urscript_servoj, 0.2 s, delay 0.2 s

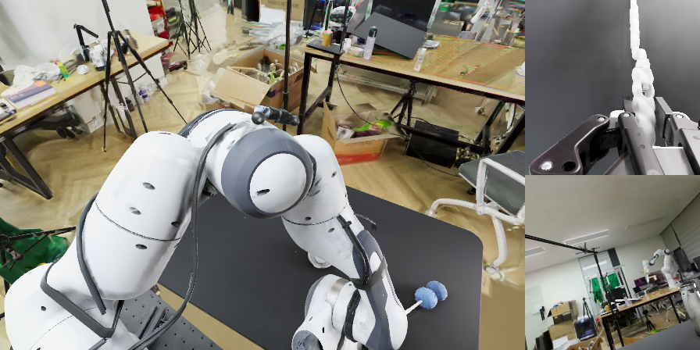R joints -8 47 -27 -129 157 141 30, 430 -345 43, 62 -30 -73, -43 -90 1, 22. Camera 41 -272 901, 58 42 -70, 59 -81 0
servoj([-0.1362, 0.8179, -0.4649, -2.2505, 2.7395, 2.4619, 0.5217])
rq_move(188)

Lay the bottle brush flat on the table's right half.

servoj([-0.1526, 0.8843, -0.4477, -2.2084, 2.7530, 2.4269, 0.5212])
rq_move(255)
